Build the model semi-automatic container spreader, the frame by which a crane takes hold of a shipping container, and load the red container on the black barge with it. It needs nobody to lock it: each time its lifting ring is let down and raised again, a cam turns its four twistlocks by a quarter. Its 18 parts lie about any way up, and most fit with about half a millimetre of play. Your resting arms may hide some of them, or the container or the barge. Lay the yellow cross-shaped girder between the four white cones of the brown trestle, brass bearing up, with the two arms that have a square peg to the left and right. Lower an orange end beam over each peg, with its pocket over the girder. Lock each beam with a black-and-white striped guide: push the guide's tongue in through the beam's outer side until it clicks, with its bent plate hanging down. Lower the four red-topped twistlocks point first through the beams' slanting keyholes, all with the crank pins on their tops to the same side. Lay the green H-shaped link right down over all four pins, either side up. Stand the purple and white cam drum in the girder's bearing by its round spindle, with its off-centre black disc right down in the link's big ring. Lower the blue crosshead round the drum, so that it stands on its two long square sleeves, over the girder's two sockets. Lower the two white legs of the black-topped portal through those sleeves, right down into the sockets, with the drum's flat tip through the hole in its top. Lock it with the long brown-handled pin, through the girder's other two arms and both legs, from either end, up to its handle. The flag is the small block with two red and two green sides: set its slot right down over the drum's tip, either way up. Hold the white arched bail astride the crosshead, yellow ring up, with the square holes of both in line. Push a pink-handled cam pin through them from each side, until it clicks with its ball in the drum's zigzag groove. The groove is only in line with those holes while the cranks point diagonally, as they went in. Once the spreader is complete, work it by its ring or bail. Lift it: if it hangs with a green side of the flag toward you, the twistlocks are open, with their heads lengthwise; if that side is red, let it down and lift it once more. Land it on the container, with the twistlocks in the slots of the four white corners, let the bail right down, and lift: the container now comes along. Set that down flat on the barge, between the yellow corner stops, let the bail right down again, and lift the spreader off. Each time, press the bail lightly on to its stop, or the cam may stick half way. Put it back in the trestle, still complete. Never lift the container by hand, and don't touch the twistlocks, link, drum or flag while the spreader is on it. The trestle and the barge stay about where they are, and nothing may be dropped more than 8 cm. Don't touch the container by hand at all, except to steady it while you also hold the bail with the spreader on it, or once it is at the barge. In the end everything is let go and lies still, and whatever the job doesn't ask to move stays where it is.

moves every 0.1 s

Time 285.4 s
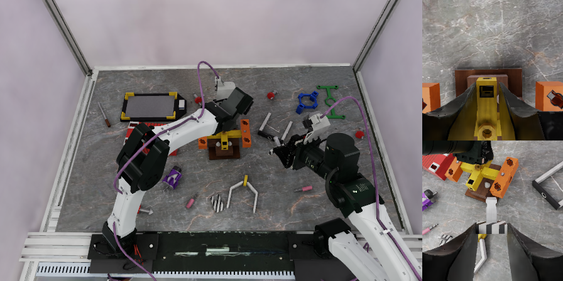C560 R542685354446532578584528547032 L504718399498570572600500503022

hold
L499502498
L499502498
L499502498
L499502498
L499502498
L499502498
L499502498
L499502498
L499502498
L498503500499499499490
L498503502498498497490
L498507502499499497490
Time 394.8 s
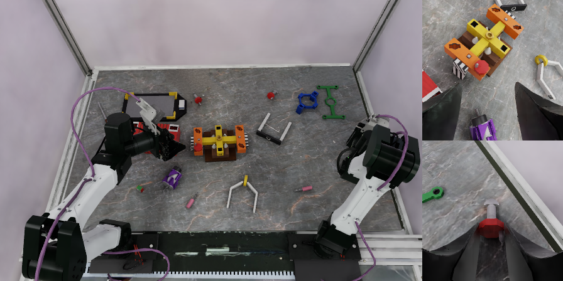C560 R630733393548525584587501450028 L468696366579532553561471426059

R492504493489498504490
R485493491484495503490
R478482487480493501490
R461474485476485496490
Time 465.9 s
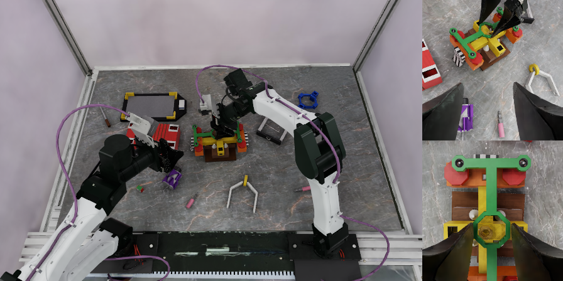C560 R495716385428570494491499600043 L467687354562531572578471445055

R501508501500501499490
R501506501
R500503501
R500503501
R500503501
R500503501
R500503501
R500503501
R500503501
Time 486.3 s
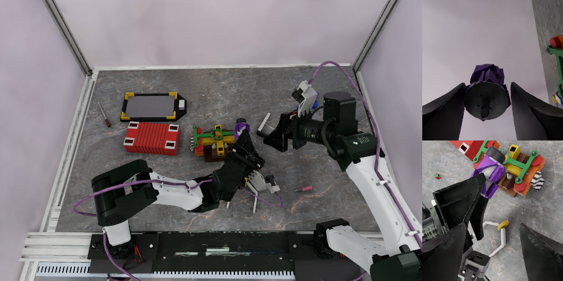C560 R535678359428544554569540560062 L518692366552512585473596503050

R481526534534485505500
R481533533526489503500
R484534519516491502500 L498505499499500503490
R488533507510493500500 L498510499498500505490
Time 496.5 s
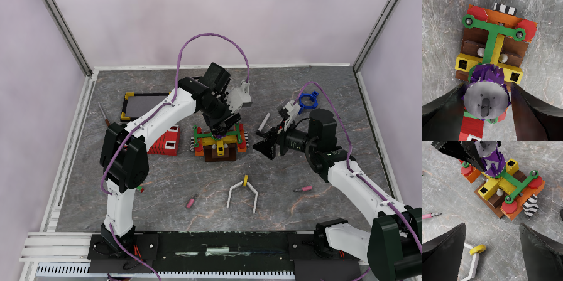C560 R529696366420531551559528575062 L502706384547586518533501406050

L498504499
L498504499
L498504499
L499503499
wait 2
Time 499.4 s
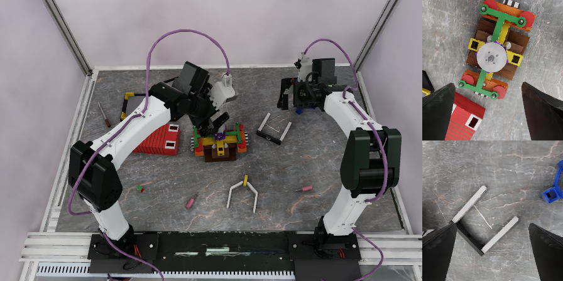C560 R563709412474573564596518519084 L492690379556575534543508410068

R570533533483519481500 L461453475508472470484
R568532526483518482500 L463465473505470466500
R555524521489514485500 L467481471503472464500
R544515522494510488500 L469491470502473463500
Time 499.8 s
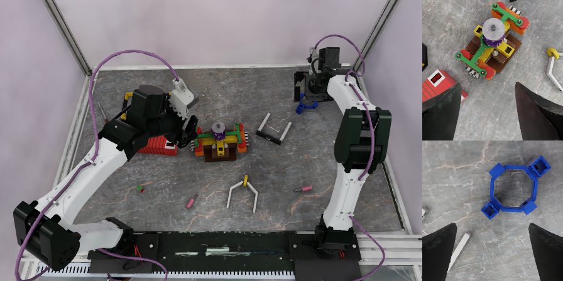C560 R581718422496583556600505500084 L477681366563554556567498426060

R527507513497505492500 L474499473502477465500
R515500509499502495500 L478502476502479467500
R508497504499501497500 L484509483500484475500
R506497503 L487517487497488482500
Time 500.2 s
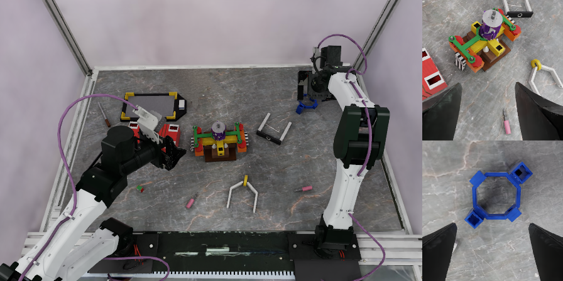C560 R585720424500584554600502497084 L468684354565534568576479439060

R505497503 L493513497496492489500
R505498503 L497509504496494494500
R505500502 L500502508497496497500
R504501500 L501501508499497498500
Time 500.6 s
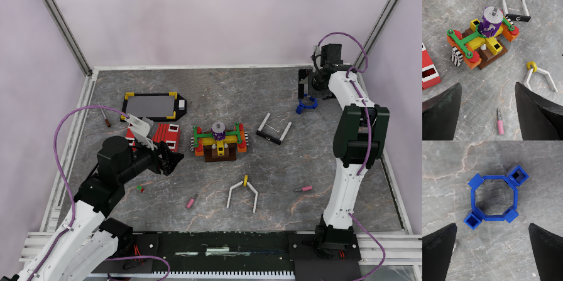C560 R585719425501584554600501497084 L467686352564530570577473442060

R503501499 L501503508498498500500
L500503508
L500503507
L499501505
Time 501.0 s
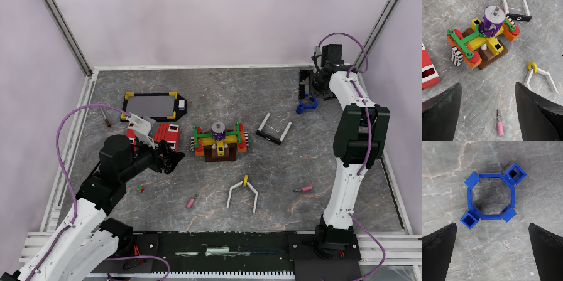C560 R586719424502584554600500497084 L467687354564532570577471443060

L499497503
L499495502
L499494502
L499495501
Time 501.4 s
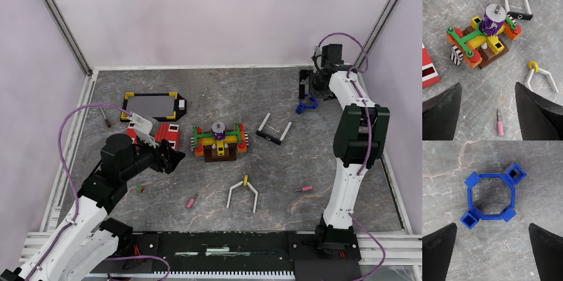C560 R586719424502584554600500497084 L467688354564533570577471443060

L499495501
L499495501
L499496501
L500497501
L500498500
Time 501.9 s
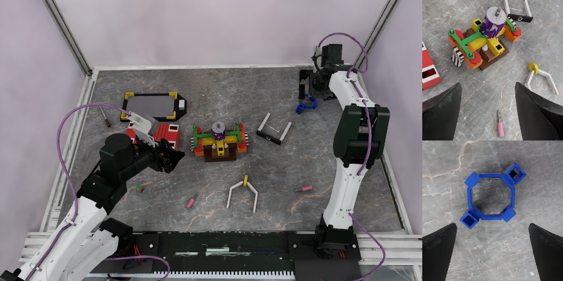C560 R586719424502584554600500497084 L467687354563532571577471444060

hold
hold
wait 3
R498505504500499500500
R497511506498499500500
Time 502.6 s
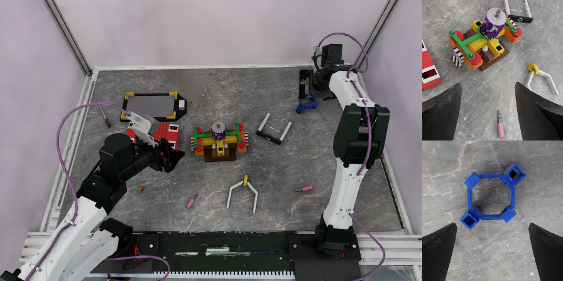C560 R586720425502584554600500497084 L467686354563531571578471444060

R497516510
R497520511
R498521508497499499500
R499518508
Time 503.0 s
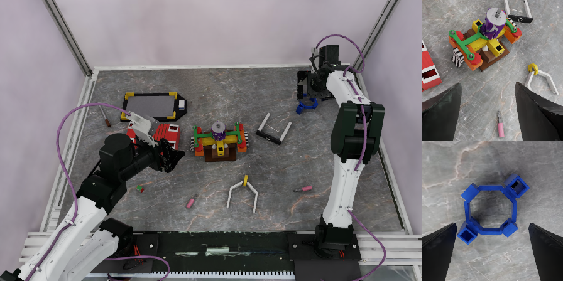C560 R587725428502585552600500497084 L467686354563531571578471444060

R499514508
R498510507
R498508506
R498508507500499500500
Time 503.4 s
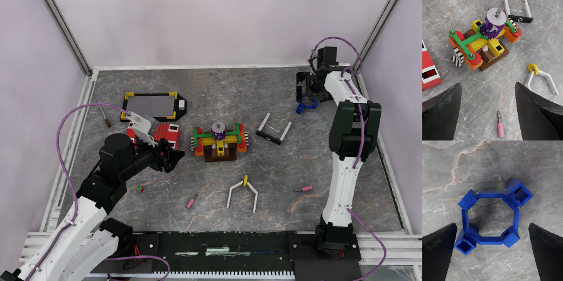C560 R587728429502586551600500497084 L467686354563531571578471444060

R498508508
R498508508
R498508505
R498506503
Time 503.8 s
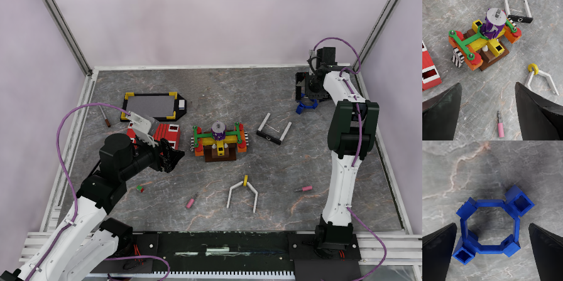C560 R587731431502586550600500497084 L467686354563531571578471444060

R498503503
R498502503
R498501503
R498502502
R498502502
R498502502
R498502502
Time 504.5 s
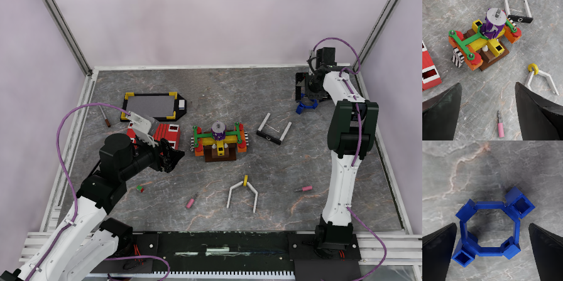C560 R587731431502586550600500497084 L467686354563531571578471444060

R499501501
hold
hold
hold
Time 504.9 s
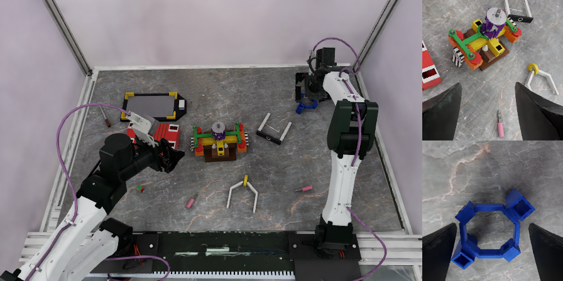C560 R587731432502586551600500498084 L467686354563532571578471444060

hold
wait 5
R500500499499500500466
R500500499499500500466
R500500499499500500476
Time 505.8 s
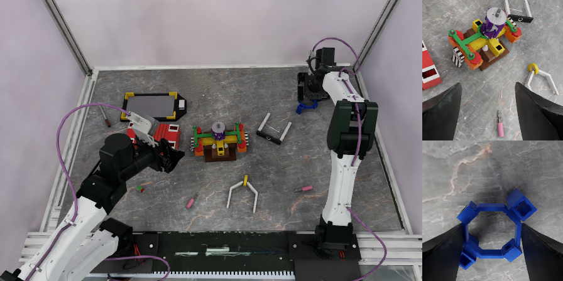C560 R587731432501586551600500498064 L467686354563532571578471444060

R500500499499500500487
R500500499499500500487
R500500499499500500487
hold
hold
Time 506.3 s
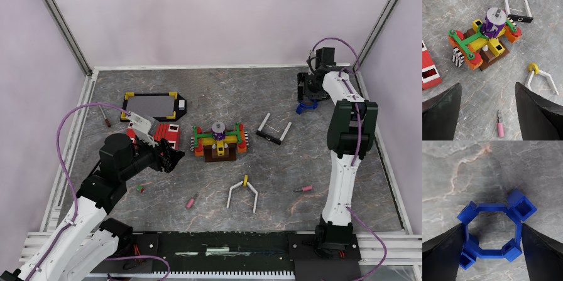C560 R587731431501586551600500498064 L467686354563532571578471444060

hold
hold
R498494493497500500490
R497488486494500500490
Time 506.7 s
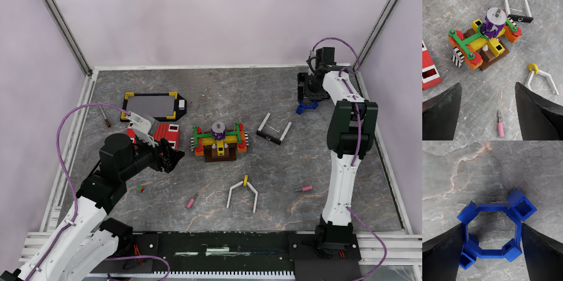C560 R586731431501587549600500498064 L467686354563532571578471444060

R492469481494498500490
R487451479496497500490
R476436469499494500490
R467423459502492500490
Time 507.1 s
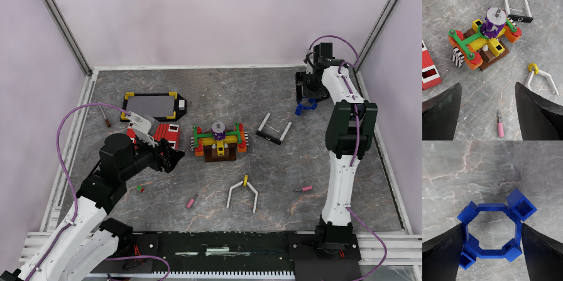C560 R582724425499590543600500501064 L467686354563532571578471444060

R457416448504489501490
R451420441504487501490
R442437445502483501490
R434456450498480501490
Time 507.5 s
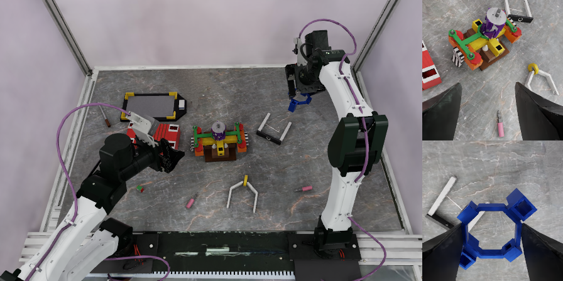C560 R569701414495587548599499513064 L467686354563532571578471444060

R428470455496477501490
R426474455495476501490
R429465453498476501490
R432456453501476502490
